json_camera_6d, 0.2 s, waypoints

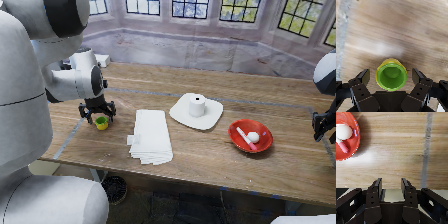R 481 77 674, 0 73 68, 99 11 -12, 36. L -285 39 950, 1 74 67, 100 -7 6, 75. Camera 703, 0 -74 -67
{"right": {"position": [0.481, 0.077, 0.674], "rotation": [0.165, -0.669, 0.725, 0.986, 0.111, -0.121], "gripper": 0.036}, "left": {"position": [-0.285, 0.039, 0.950], "rotation": [-0.094, -0.668, 0.738, 0.996, -0.069, 0.065], "gripper": 0.075}}

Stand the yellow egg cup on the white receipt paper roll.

{"right": {"position": [0.481, 0.077, 0.674], "rotation": [0.164, -0.669, 0.725, 0.986, 0.111, -0.121], "gripper": 0.036}, "left": {"position": [-0.285, 0.040, 0.952], "rotation": [-0.094, -0.668, 0.738, 0.996, -0.068, 0.065], "gripper": 0.075}}
